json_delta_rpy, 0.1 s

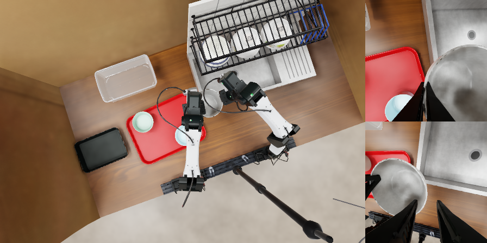R 369 -56 253, 18 16 -97, 8 -99 -15, 33. L 382 87 205, 35 -22 -91, -20 -97 15, 5. Camera 267 185 1306, 5 -1 -100, -34 -94 -1

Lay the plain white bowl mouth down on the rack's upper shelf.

{"right": {"grip": 0.36}, "left": {"grip": 0.00}}
